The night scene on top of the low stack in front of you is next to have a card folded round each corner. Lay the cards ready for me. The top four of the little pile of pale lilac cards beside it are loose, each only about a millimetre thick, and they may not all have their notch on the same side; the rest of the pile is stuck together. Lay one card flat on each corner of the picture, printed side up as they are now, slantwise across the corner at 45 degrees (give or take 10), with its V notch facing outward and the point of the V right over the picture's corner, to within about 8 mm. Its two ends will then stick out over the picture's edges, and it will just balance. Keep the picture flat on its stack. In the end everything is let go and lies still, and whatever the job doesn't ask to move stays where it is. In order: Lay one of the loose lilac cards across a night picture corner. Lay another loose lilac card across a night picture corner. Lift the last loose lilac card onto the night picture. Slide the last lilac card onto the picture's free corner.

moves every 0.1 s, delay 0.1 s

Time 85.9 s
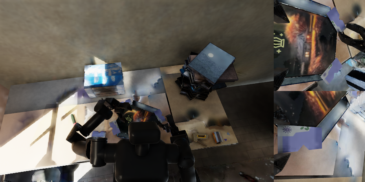C563 R564852355476576560592498539063e587791236 L493827355554582482469499405093e407783299

hold
R499501499500500500514
R500500499500500500514
R500500500500500500512
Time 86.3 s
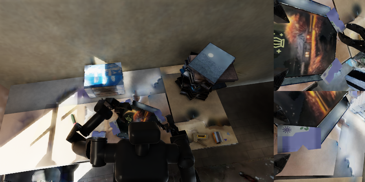C563 R564852355476576560592498539068e587791235 L493827355554582482469499405093e407783299

R500500500500500500505
hold
hold
hold
